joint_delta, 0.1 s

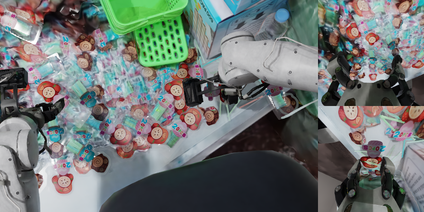R joints -8 -48 -24 -85 -29 -28 54, 373 -236 72, -7 0 -100, 99 -12 -7, 58. L joints 82 -78 -84 -106 76 -1 -70, 454 246 166, 55 -9 -83, -15 -99 0, 120. Camera 181 8 1123, 19 -5 -98, -27 -96 0

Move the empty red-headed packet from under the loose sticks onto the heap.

R482547509482446491390496
